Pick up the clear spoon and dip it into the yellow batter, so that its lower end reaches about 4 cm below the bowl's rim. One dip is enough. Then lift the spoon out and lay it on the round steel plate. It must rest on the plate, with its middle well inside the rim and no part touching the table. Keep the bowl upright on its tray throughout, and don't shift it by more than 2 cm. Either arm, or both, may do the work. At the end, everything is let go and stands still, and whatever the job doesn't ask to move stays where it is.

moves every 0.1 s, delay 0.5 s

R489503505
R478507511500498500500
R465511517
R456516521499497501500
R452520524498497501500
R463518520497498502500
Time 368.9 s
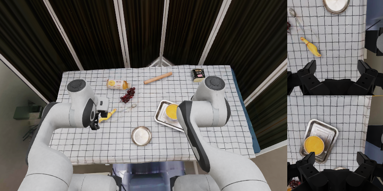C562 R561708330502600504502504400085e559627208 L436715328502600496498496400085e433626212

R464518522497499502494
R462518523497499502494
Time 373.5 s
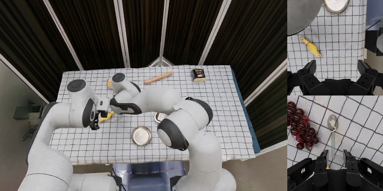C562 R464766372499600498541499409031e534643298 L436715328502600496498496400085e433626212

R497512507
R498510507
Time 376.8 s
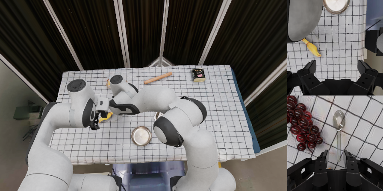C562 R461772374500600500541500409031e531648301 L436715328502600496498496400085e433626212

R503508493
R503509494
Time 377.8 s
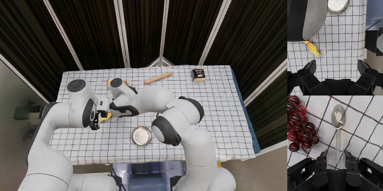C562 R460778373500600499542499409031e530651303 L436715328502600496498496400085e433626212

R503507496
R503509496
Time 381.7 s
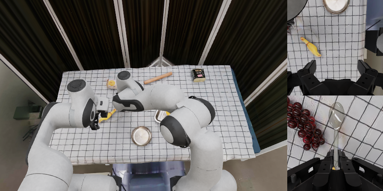C562 R465764376490599498541502409008e538642299 L436715328502600496498496400085e433626212

R534474472495498509492
R538473472494498510492
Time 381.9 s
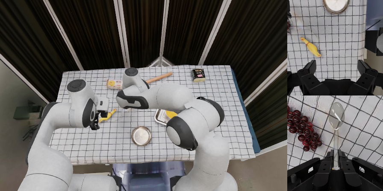C562 R471758374484599495540501409008e543638296 L436715328502600496498496400085e433626212

R531476476496498508492
R534476476496499508492
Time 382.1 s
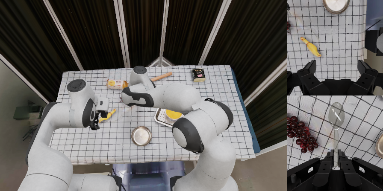C562 R478755373480598492540501408008e547634292 L436715328502600496498496400085e433626212

R534477475496499509492
R538477472495498511492
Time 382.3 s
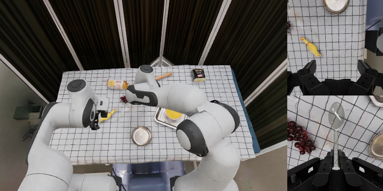C562 R483753371477597491540501408008e550632289 L436715328502600496498496400085e433626212

R530480476497498509492
R532480477497498509492
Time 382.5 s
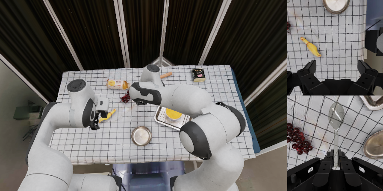C562 R488751370473595488540500408008e552630286 L436715328502600496498496400085e433626212

R533481477497499510492
R537480475496499512492
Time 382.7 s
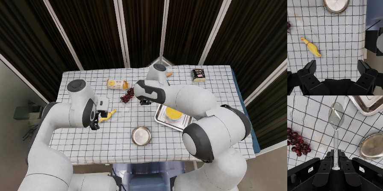C562 R494749369470594487540500408008e554628284 L436715328502600496498496400085e433626212

R529482479497499510492
R531483480497499512492
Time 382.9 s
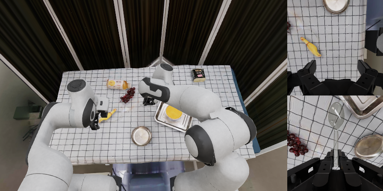C562 R500747367466593484540499408008e556627281 L436715328502600496498496400085e433626212

R530483480497499513492
R531484480496499515492
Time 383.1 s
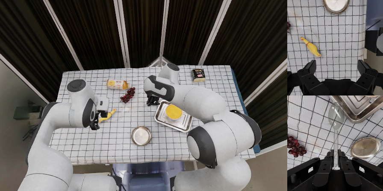C562 R505746365463591483540499408008e557626279 L436715328502600496498496400085e433626212

R526484482497499513492
R522486485497499514492
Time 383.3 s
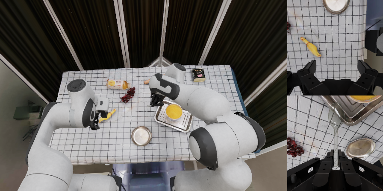C562 R511745364460589481540498408008e558625277 L436715328502600496498496400085e433626212

R514487488497499515492
R509488490498499515492
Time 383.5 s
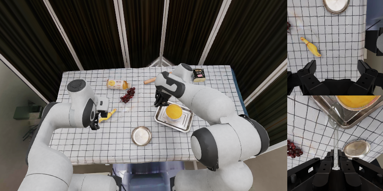C562 R518744362455587479540498408008e560624276 L436715328502600496498496400085e433626212

R506489493498499515492
R503491496498499514492
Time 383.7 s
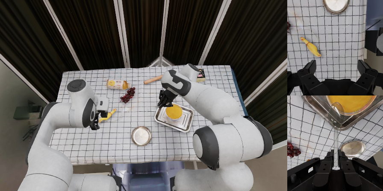C562 R523744361452585477540497408008e561624276 L436715328502600496498496400085e433626212

R500491498498499513492
R496491501499499512492
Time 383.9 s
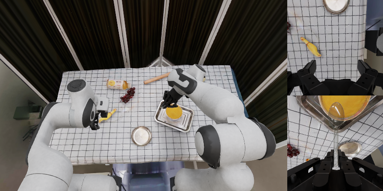C562 R528743359449582475540497408008e563624276 L436715328502600496498496400085e433626212

R495492504499499512492
R495493506499499513492
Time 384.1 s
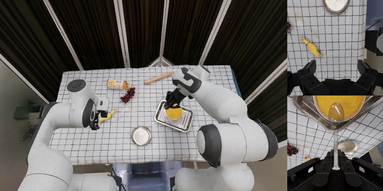C562 R531743358445580474540497408008e564624276 L436715328502600496498496400085e433626212

R496494507499500515492
R495493507499500514492
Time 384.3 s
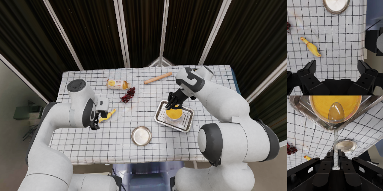C562 R534743357443577472540497408008e565624276 L436715328502600496498496400085e433626212

R494492507500500512492
R492490507501499510492
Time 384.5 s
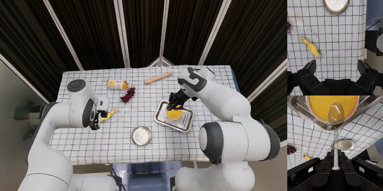C562 R535743356441576471540496408008e566625277 L436715328502600496498496400085e433626212

R490487506501499509492
R489486505502499509492
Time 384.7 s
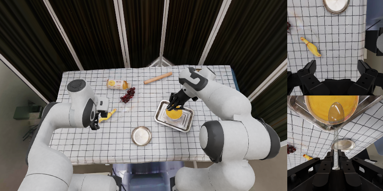C562 R535744356439574470540496408008e567626278 L436715328502600496498496400085e433626212

R490486505502499508492
R490486505502499508492
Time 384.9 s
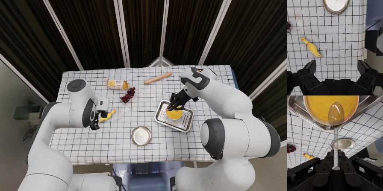C562 R536745356437572470539496408008e568627280 L436715328502600496498496400085e433626212

R490487505502499508492
R490487505502499508492
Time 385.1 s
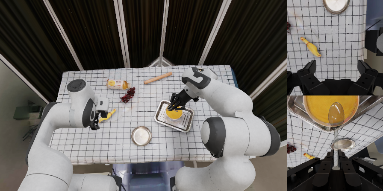C562 R537746356437571470539496408008e569627281 L436715328502600496498496400085e433626212

R490487504502499508492
R490487504501499508492
